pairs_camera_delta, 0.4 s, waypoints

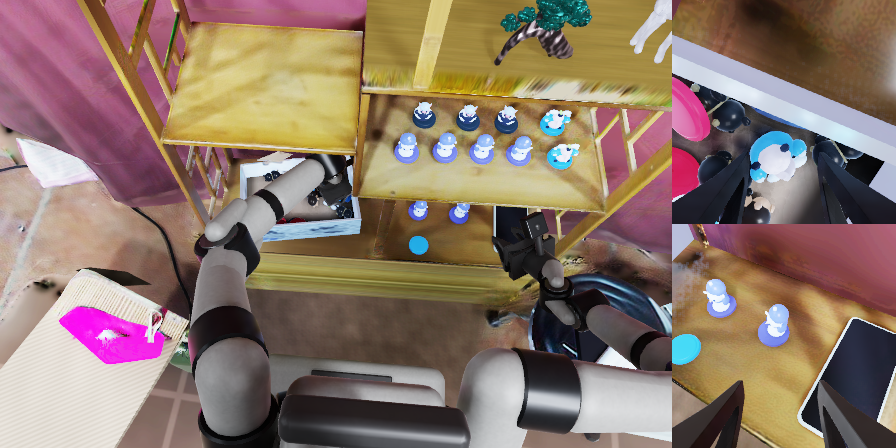R 362 27 1101, -37 -49 79, 90 -39 18, 47. L 0 -71 1229, 17 35 92, 49 78 -38, 43. Camera 1135, 1 -41 -91

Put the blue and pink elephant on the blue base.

R: position x=+0 y=+0 z=+0 grip=+1 | L: position x=+1 y=+5 z=+20 rotation rx=+0.5 ry=-0.4 rz=+0.3 grip=+1
